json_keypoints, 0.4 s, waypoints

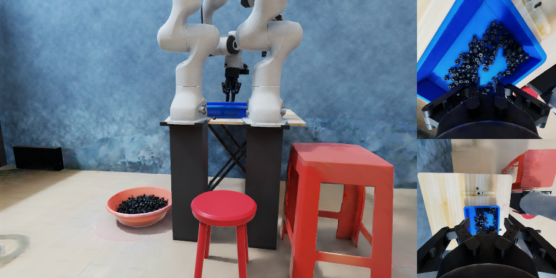R 324 -155 844, -3 0 -100, -100 -1 3, 85. L 306 14 622, -7 7 -100, -69 -72 0, 33. Camera -1143 -119 712, 96 17 -21, 17 -99 0
{"right": {"points": [327.6, -155.3, 964.2, 376.1, -154.7, 842.5, 271.2, -155.8, 845.9]}, "left": {"points": [314.0, 6.1, 741.9, 287.4, -5.1, 622.5, 324.2, 33.2, 622.5]}}

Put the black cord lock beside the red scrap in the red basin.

{"left": {"points": [319.0, 5.3, 677.5, 292.8, -8.1, 558.1, 325.2, 33.9, 558.1]}}
